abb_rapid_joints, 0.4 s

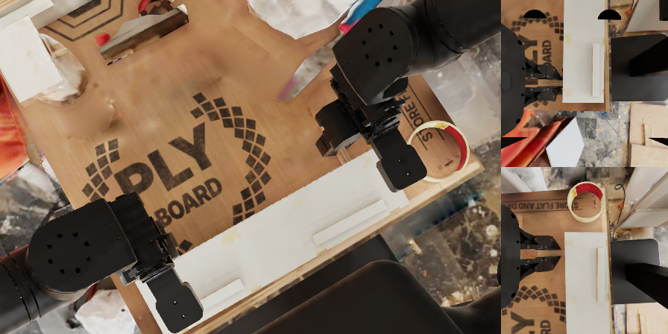R joints 52 -138 -18 -129 14 -11 41, 278 -210 19, -3 0 -100, 3 100 0, 15. L joints -103 45 -126 -131 -18 -1 -67, 276 124 32, 6 0 -100, 3 100 0, 15. Camera 169 19 1006, 15 -9 -99, -51 -86 0
T_ROB_R: MoveAbsJ [51.9,-138.3,-18.3,-128.5,13.8,-11.1,40.6], vmax, fine, tool0;
T_ROB_R: g_MoveTo 14.9;
T_ROB_L: MoveAbsJ [-103.2,44.8,-125.9,-131.1,-18.3,-1.0,-66.6], vmax, fine, tool0;
T_ROB_L: g_MoveTo 15.0;

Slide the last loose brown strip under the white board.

T_ROB_R: MoveAbsJ [51.6,-137.8,-17.6,-130.3,14.4,-9.7,41.0], vmax, fine, tool0;
T_ROB_R: g_MoveTo 0.0;
T_ROB_L: MoveAbsJ [-102.9,44.1,-125.6,-128.1,-15.9,-4.3,-66.0], vmax, fine, tool0;
T_ROB_L: g_MoveTo 0.0;
